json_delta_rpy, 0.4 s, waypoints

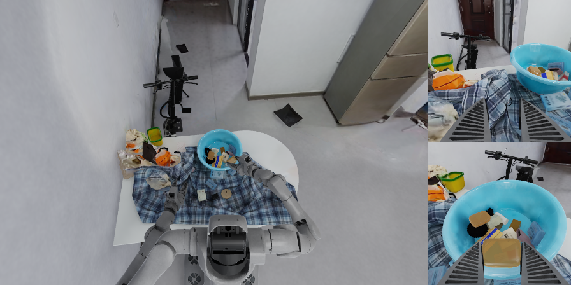R 564 -69 158, 65 49 -58, 59 -81 -2, 64. L 405 251 172, 89 -13 -44, -14 -99 0, 54. Camera -160 44 1444, 56 0 -83, 0 -100 0

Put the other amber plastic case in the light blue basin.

{"right": {"position": {"x": 137.2, "y": 40.8, "z": -29.1}, "rotation": {"roll": -3.8, "pitch": 3.3, "yaw": -0.6}, "grip": 0.49}, "left": {"position": {"x": 0.1, "y": 0.1, "z": 0.1}, "rotation": {"roll": 0.1, "pitch": -0.1, "yaw": 0.0}, "grip": 0.46}}
